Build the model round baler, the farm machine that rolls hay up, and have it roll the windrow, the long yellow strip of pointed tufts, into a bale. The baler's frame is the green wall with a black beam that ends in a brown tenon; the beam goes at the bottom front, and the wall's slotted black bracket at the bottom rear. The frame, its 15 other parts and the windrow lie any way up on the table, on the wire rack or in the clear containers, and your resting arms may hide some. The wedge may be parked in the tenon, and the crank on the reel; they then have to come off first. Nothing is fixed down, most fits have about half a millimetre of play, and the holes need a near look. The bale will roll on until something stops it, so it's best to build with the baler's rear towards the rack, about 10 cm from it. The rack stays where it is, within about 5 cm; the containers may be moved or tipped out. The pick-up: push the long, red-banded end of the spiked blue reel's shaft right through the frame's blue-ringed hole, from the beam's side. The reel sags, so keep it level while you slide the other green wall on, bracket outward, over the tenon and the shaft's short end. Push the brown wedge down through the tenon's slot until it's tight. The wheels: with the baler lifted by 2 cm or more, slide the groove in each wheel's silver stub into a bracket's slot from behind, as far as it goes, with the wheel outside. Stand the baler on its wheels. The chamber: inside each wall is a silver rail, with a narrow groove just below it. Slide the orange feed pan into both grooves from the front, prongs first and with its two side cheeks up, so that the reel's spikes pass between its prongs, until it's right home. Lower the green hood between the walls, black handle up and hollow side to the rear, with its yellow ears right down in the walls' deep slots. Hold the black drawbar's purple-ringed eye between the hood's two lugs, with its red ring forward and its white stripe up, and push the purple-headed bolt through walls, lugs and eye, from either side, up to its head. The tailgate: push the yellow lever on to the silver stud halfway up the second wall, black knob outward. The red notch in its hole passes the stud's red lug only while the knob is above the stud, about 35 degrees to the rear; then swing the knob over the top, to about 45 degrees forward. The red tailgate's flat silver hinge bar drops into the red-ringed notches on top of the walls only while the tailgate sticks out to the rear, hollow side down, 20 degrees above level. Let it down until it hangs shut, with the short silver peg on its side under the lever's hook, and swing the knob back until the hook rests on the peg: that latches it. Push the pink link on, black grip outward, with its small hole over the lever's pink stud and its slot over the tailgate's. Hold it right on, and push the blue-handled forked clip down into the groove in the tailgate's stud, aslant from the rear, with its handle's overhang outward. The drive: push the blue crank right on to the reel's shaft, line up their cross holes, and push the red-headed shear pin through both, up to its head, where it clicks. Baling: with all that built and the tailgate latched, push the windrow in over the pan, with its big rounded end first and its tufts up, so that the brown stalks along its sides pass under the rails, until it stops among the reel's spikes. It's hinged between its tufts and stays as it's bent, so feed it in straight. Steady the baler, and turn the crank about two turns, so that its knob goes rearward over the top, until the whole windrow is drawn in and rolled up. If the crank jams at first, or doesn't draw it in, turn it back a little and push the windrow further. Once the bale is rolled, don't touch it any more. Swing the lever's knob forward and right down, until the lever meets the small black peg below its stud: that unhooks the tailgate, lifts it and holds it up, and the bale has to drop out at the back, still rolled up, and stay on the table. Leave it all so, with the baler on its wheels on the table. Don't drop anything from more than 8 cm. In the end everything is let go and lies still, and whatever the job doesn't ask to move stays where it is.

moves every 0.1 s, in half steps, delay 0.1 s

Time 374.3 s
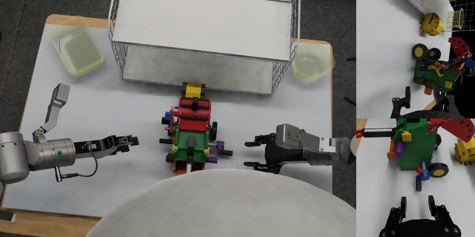C571 R542743315417555510509495600039e610654249 L474734318578556526556418511040e401658236

R510490499
R510490499
R508494500
R504496502
